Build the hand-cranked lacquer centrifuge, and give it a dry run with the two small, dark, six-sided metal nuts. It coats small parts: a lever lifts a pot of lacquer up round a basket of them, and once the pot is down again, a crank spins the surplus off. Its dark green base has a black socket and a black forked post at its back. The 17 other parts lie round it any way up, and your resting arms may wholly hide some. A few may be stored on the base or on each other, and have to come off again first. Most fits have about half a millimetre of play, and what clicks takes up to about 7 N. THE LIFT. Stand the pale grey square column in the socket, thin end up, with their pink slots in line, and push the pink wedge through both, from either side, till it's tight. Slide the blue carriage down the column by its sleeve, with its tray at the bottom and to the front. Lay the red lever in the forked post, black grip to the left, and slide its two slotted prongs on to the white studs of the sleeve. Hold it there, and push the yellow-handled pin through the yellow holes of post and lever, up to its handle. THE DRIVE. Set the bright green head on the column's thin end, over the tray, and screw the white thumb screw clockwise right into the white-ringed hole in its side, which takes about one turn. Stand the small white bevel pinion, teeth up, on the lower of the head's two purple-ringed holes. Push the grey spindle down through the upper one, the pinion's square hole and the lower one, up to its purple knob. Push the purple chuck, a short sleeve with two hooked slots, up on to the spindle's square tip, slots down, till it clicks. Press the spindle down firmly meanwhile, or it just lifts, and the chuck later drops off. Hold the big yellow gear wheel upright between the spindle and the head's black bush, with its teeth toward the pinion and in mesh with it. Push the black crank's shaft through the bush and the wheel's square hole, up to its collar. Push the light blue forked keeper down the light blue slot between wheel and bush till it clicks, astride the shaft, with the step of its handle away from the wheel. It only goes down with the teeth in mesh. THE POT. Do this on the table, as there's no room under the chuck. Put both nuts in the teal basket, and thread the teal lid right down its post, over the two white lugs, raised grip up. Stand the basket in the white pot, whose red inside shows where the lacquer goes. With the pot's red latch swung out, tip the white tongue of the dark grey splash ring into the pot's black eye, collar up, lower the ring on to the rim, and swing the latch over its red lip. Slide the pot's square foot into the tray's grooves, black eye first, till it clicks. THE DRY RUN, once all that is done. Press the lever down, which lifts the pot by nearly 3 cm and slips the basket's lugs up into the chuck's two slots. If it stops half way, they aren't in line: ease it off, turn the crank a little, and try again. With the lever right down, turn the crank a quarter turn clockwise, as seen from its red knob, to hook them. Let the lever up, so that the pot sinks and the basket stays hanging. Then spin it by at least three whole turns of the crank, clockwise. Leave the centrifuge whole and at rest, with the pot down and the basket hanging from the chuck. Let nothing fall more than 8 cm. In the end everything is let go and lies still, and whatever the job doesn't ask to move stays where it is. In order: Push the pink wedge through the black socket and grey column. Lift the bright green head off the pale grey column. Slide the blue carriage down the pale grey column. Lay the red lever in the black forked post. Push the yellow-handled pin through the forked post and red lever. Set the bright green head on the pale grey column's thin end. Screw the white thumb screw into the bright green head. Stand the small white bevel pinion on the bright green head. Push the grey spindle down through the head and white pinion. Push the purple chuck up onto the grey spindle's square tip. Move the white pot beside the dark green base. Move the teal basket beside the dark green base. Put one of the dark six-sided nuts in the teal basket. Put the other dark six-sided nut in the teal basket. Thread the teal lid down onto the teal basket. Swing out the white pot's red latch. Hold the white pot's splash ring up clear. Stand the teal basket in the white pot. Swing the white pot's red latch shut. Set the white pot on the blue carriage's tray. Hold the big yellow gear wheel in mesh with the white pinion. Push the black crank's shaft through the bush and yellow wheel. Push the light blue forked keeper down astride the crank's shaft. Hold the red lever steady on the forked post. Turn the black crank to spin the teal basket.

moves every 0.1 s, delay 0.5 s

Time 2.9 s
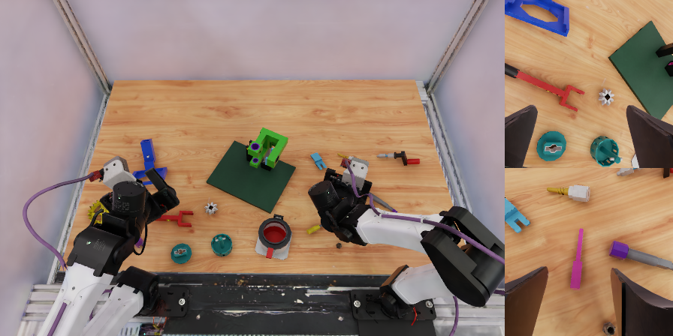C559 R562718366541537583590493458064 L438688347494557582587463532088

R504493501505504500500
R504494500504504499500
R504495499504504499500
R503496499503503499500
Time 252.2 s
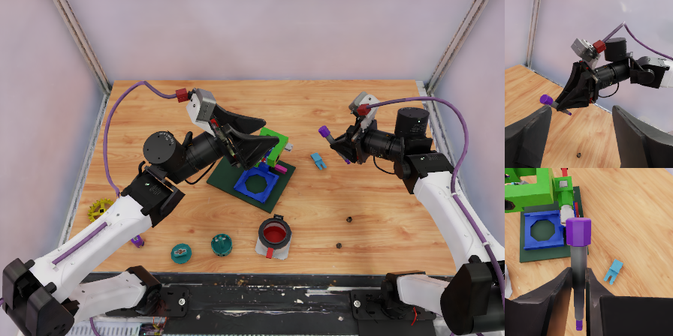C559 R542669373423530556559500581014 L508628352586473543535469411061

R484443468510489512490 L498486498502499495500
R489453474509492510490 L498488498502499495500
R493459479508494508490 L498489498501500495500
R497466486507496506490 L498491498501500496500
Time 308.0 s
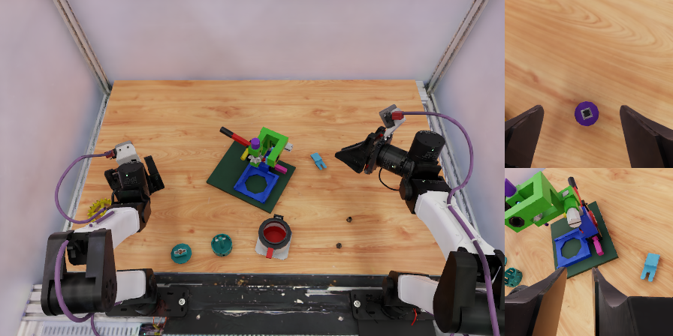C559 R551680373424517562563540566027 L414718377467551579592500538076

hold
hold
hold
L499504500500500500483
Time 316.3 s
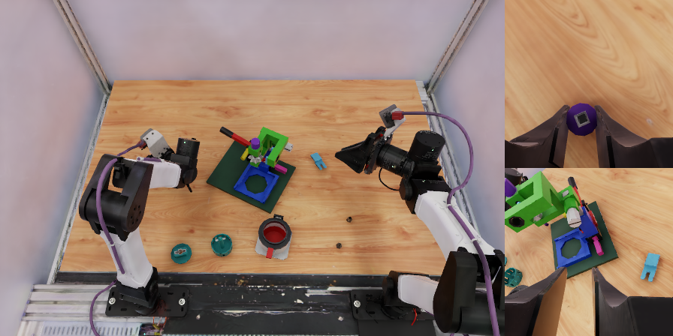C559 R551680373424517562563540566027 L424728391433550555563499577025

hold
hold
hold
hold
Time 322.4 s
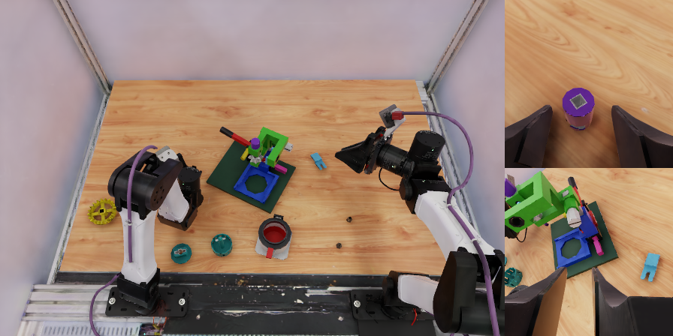C559 R551680373424517562563540566027 L426728391438517576577498564059

L500500500501500500460
L500500500501500500460
L500500499500500500463
L500500499500500500486
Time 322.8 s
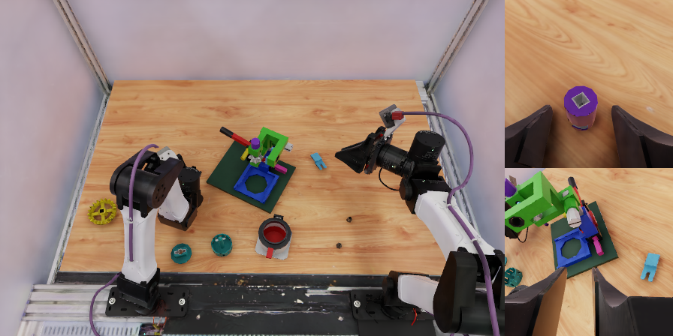C559 R551680373424517562563540566027 L425730391437517576577499564059

L500500499500500500486
L500500499500500500486
hold
hold
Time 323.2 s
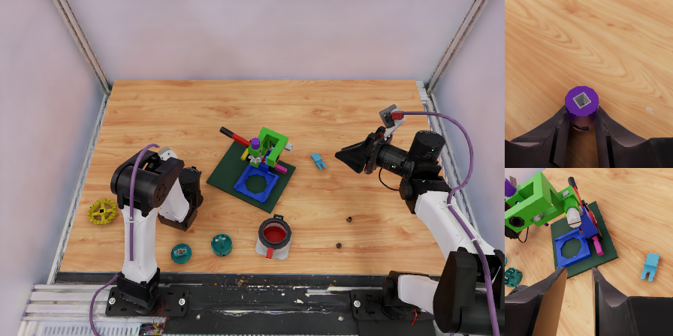C559 R551680373424517562563540566027 L425730391437517576577499564025

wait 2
R494495505501499498472 L499495498499500501490
R489489510501498496472 L499489497497500501490
R480482517502496493483 L503476498497502501490
R473477522503494490500 L507463499498504501490
R464476523504492487500 L530465499499513501490
R458478522503491484500 L551476496497522503490
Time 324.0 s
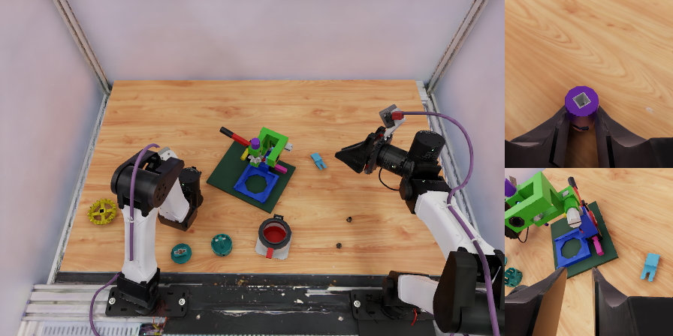C559 R551680373424517562563540566017 L425730391437517576577499564025

R449481517503490482500 L571493490494530506490
R444483513504489480500 L580501486493534508490
R441488505504488479500 L580499482496535507490
R441491499504487478500 L580494480499535506490
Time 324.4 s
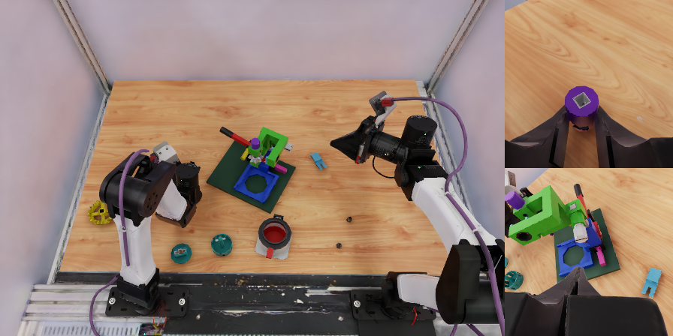C559 R543673379420520557560534572000 L427719392438514577578496563025

R446496492505487478500 L580489478502534504490
R450499487505487479500 L582486478504533502490
R457505484505488481500 L579485481505529499490
R461508483505489482500 L577486484505525497490
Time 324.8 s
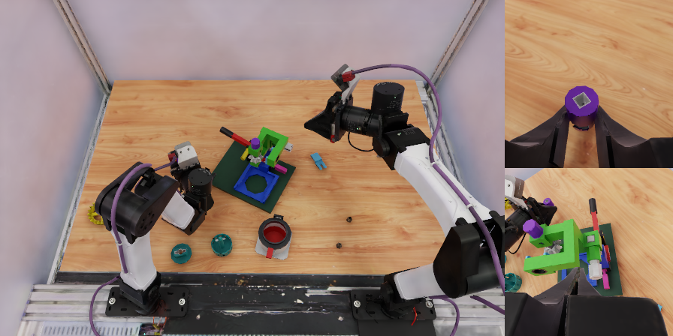C559 R523663384416529546553521583000 L450719389465517592594504535025

R474519487504492486500 L568490493503518495490
R484528490502495490500 L564495500502513493490
R495528496501498493500 L548498501500509495490
R499525499501499495500 L536500499498506498490
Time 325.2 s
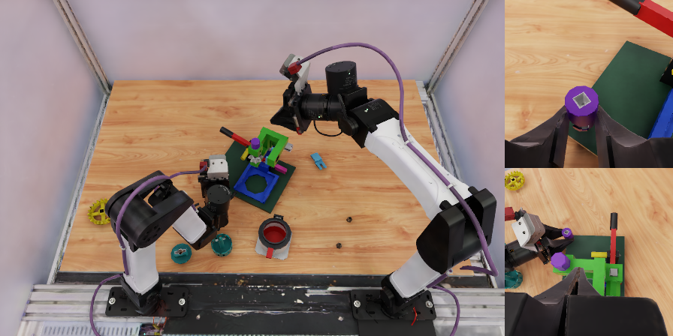C559 R502659380415542533539506592000 L477718380501516599600508498025

R500514502502500498500 L522495497498504499490
R498507502503500499500 L514489498499503498490
R498503502503500500500 L507490498
R498500502503500500500 L506489499
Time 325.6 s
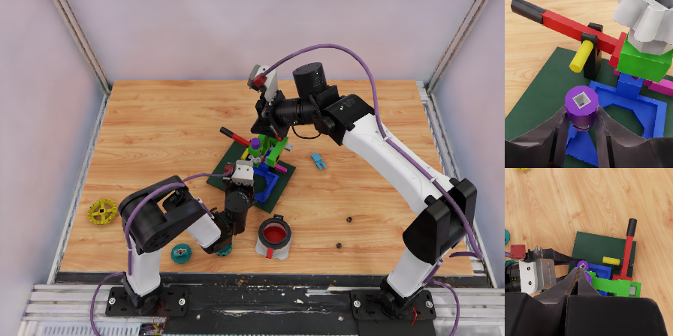C559 R496665376417549528533502594000 L494715380514512598599503486025

R498500501503499500500 L506489499500501497490
R498501501 L506490499500501497490
L506490499500501497490
L507489500501501496490
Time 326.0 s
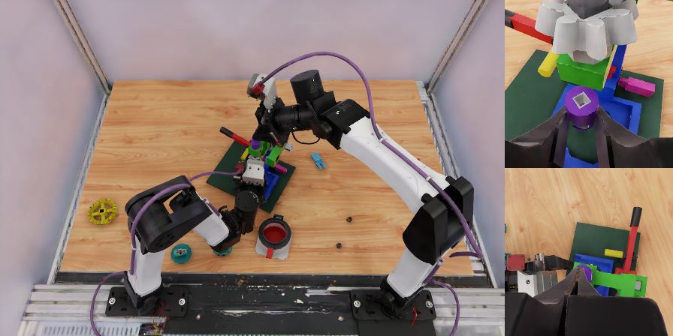C559 R497668376418551528534502594000 L498715379516514598598504483025

L507489500501501496490
L505493500501501497490
L502498499
L500501500
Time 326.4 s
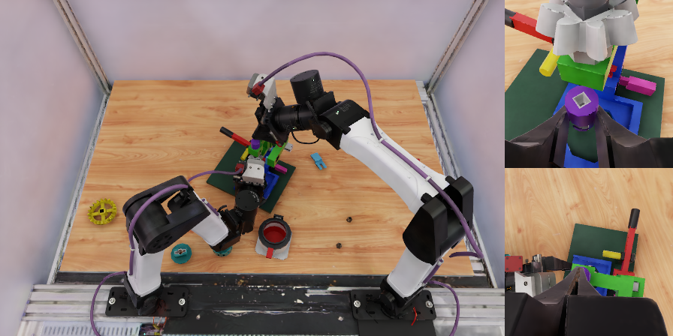C559 R497668377418550528533501594000 L498715379516515598598504483025

L500502500
hold
hold
hold
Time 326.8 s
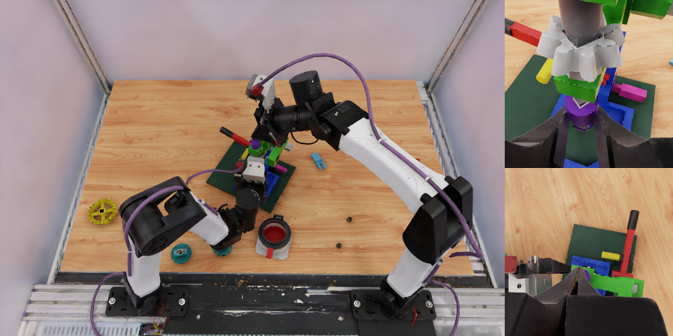C559 R496668377418550528533500594000 L499712379517513598598501483025

L499498500
L499494501500501500490
L498494501
L499494501
L499497500
L498501500
L498501500
L498501500
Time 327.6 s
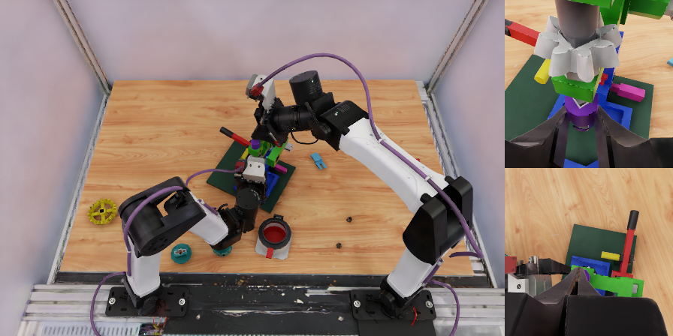C559 R496668377418550528533500594000 L500711379519513597598501481025

L498501500
L498500500
L498500500
L498500500
hold
L498501500
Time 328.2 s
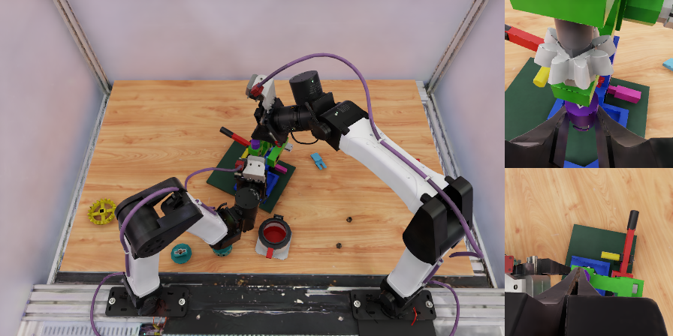C559 R496668377418550528533500594000 L500711379519513597598500480025

L498501500
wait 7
L500498500
L500497501
L500495501
L500495500
L501497500
hold
hold
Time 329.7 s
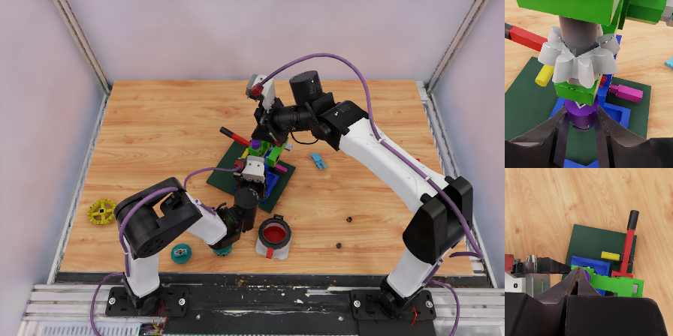C559 R496668377418550528533500594000 L500710379519513597598500481025

hold
R500505499
R500509499
R502516497498501498500 L501498501
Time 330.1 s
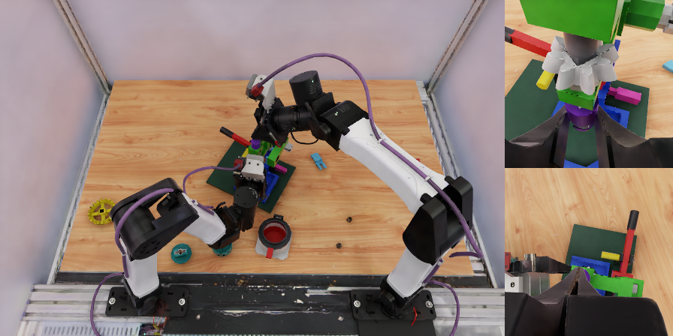C559 R496668377418550528533500594000 L500709379520513597598500480025

R502514497498501497500 L502498501
R504518496495501495500 L502497501
R506522495494501494500 L502497501
R506525494493502493500 L502497501
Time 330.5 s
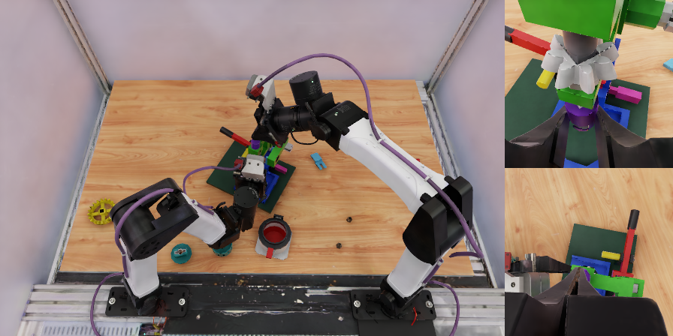C559 R496670376418551528533501595000 L499710379519514597598501480025

R507528494492502492500 L501498501
R508530493491502492500
R509533492490502491500
R509535491489502490500
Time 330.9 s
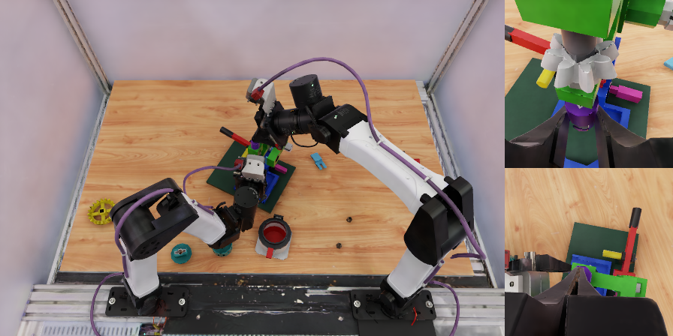C559 R496670376418550528533500595000 L500710379519513597598501480025

R510536491489502490500
R509536491489502490500
R509536491489502490500
R509536491489502490500
R509536491489502490500
R510536491489502490500
R509536491489501490500
R509536491489502490500
R509536491489502490500
R509536491488502490500 L500496499
R509536491489502490500 L500492499
R510536491489502490500 L500490499
R509536491489502490500 L500488499
R509536491489501490500 L504475502504500494490
R509536491489502490500 L507462505508499489490
R509536491489502490500 L506462505508499488490
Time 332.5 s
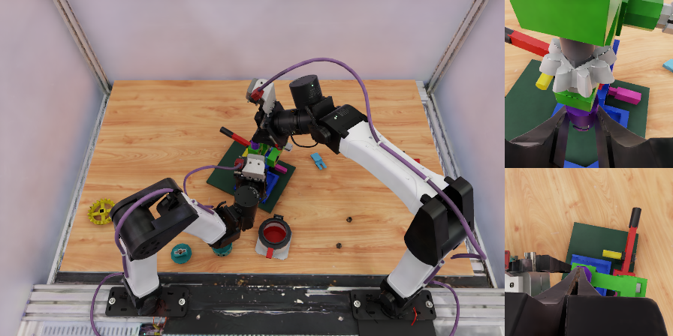C559 R496670376418550528533500594000 L500709379519514597598502480025

R509536491488502490500 L506465505508499488490
R510536491488501490500 L505475504506499491490
R509536491488501490500 L506475504507500491490
R509535491489501491500 L506474504507499490490
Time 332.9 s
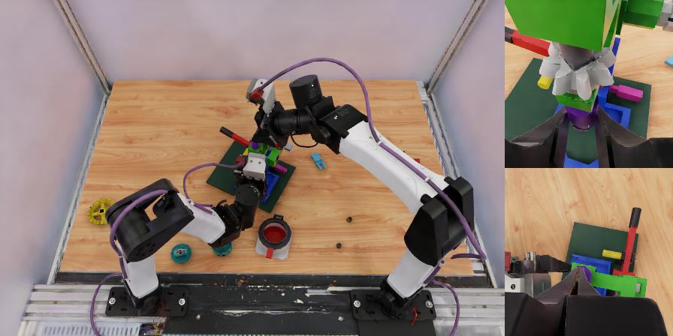C559 R496670376418550529533500594000 L500707379519514597598502480025

R508534492489501491500 L505474504507499490490
R508534492489502491500 L505475504507499490490
R509534492489501491500 L505475505506499491490
R509534492489501491500 L504476504506499491490
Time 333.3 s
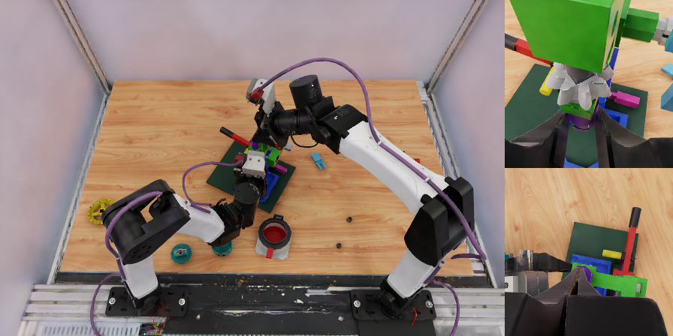C559 R496670376418550529533499594000 L500706379519513597598501481025

R509534492489501491500 L504478504506499491490
R509534492489501491500 L504478504506499492490
R509534491489501491500 L504478504506499492490
R509535491489501491500 L504478504506499492490
R509534491489501491500 L504478504506499492490
R509535492489502491500 L504478504506499492490
R509535491489502491500 L504479504506499492490
R509535491489501491500 L504479504505500492490
R509535491489501491500 L504479503505500492490
R509535491488501490500 L504480503505500492490
R509535491488501490500 L502493501502500497490
R509535491488501490500 L499505499499500501490
R509535491488501490500 L499506499
R507526493491501493500 L499505499
R505518495492501494500 L499505499
